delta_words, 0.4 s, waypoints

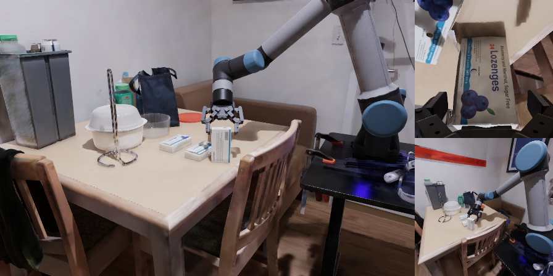R 51 348 1027, -3 71 -71, 100 -1 -5, 85. Camera 446, 0 34 94, 100 0 0

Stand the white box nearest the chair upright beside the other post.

R left 1 up 27 away 21 tipaway 0 close 1
